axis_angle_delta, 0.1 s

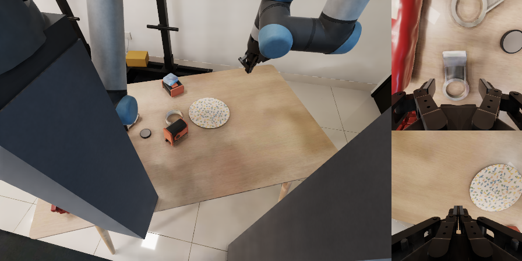R 550 -69 256, 23 7 -97, -63 77 -10, 1. L 218 397 94, -11 -8 -99, 57 -82 1, 66. Camera -120 -1 716, 58 13 -80, 21 -98 0

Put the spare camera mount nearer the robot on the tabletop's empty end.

right position: 0.4 -0.3 0.9; rotation: -0.51 -0.85 -0.11 0.4; gripper: 0.0
left position: -0.8 0.2 0.1; rotation: 0.45 0.71 -0.54 0.3
